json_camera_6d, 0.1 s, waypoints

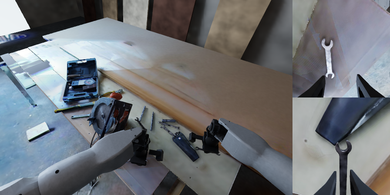R 318 279 767, 1 71 71, 29 -68 68, 19. L -28 302 702, 0 72 70, -18 69 -70, 44. Base. Camera 812, -1 -71 -70
{"right": {"position": [0.318, 0.279, 0.767], "rotation": [-0.958, -0.193, 0.210, 0.285, -0.679, 0.676], "gripper": 0.019}, "left": {"position": [-0.028, 0.302, 0.702], "rotation": [0.983, 0.124, -0.134, -0.182, 0.687, -0.704], "gripper": 0.044}, "base": [0.000, 0.000, 0.000]}

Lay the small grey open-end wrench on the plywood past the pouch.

{"right": {"position": [0.332, 0.284, 0.764], "rotation": [-0.950, -0.212, 0.229, 0.312, -0.675, 0.669], "gripper": 0.000}, "left": {"position": [-0.028, 0.302, 0.702], "rotation": [0.983, 0.124, -0.132, -0.181, 0.685, -0.705], "gripper": 0.045}, "base": [0.000, 0.000, 0.000]}
